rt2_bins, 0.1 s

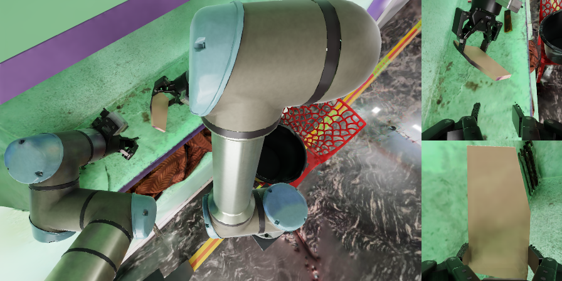R 573 -169 90, 47 64 -61, 36 49 79, 76. L 431 0 191, 39 -43 -81, -92 -20 -34, 44. Camera 49 -32 745, 35 -26 -90, -59 -81 0

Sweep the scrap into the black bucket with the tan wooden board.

0 128 128 128 128 128 128 152 136 121 121 116 149 142 126
